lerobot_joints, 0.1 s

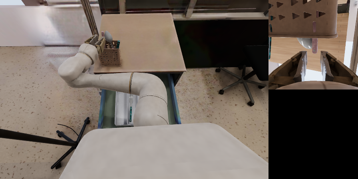R joints 39 25 38 75 -106 99 -80, 737 182 976, 93 -37 -5, 37 93 4, 26. Camera 171 29 1454, 46 -3 -89, -6 -100 0
{"j1.pos": 39.2, "j2.pos": 25.3, "j3.pos": 37.8, "j4.pos": 74.6, "j5.pos": -106.3, "j6.pos": 98.6, "j7.pos": -80.2, "grip.pos": 15}

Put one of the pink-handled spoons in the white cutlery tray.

{"j1.pos": 43.1, "j2.pos": 26.2, "j3.pos": 31.9, "j4.pos": 73.2, "j5.pos": -104.4, "j6.pos": 99.0, "j7.pos": -79.5, "grip.pos": 14}
